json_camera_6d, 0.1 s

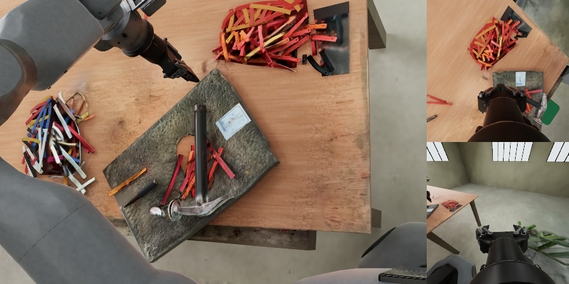R 671 -53 361, 7 -63 77, 83 -40 -40, 90. L -36 -131 984, 56 32 77, 38 72 -58, 0. Camera 874, -47 -18 -86
{"right": {"position": [0.671, -0.053, 0.361], "rotation": [-0.558, -0.667, -0.494, 0.827, -0.398, -0.397], "gripper": 0.090}, "left": {"position": [-0.036, -0.131, 0.984], "rotation": [0.737, -0.617, -0.277, 0.382, 0.718, -0.581], "gripper": 0.000}}

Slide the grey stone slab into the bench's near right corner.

{"right": {"position": [0.671, -0.053, 0.361], "rotation": [-0.558, -0.667, -0.494, 0.827, -0.398, -0.397], "gripper": 0.090}, "left": {"position": [-0.043, -0.151, 1.007], "rotation": [0.737, -0.616, -0.277, 0.341, 0.693, -0.635], "gripper": 0.000}}
